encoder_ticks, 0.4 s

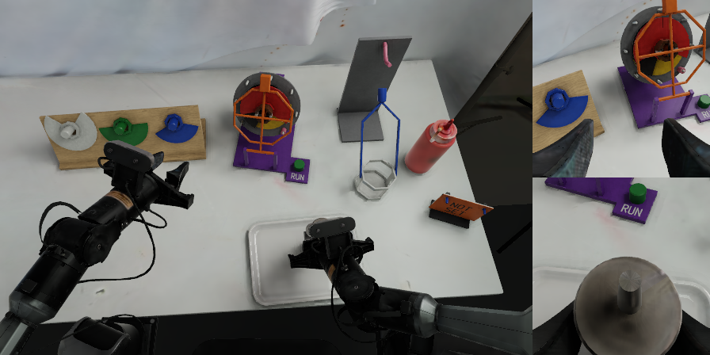R joints 75 71 -26 -62 42 107, 197 -119 132, 68 16 -72, 20 -98 -3, 49. L joints -22 59 -43 -12 20 12, 298 166 278, 78 -36 -51, -42 -91 0, 45. Camera -5 -8 871, 42 0 -91, -2 -100 -1
2898,2857,1748,1339,2525,3264,49,1799,2718,1560,1913,2277,2181,45

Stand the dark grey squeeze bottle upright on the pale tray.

2901,2872,1761,1320,2535,3280,38,1799,2718,1560,1913,2277,2181,46
